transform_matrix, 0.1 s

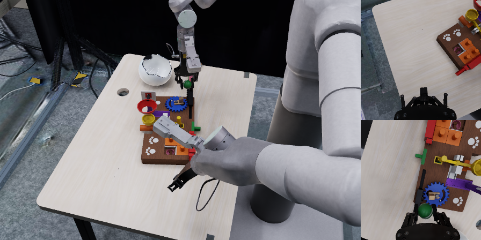R 384 -126 124, -8 18 -98, 91 41 0, 32. L 311 299 151, 47 -18 -86, -34 -94 0, 0. Camera 167 853 984, 17 -67 -72, -97 -24 0
right matrix: -0.404 0.911 -0.081 0.384 0.894 0.412 0.176 -0.126 0.194 -0.002 -0.981 0.124; gripper: 0.032
left matrix: 0.812 -0.343 0.473 0.311 -0.294 -0.939 -0.176 0.299 0.504 0.003 -0.863 0.151; gripper: 0.000

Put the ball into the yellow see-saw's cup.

right matrix: -0.338 0.938 -0.074 0.401 0.913 0.346 0.215 -0.101 0.227 0.005 -0.974 0.134; gripper: 0.000
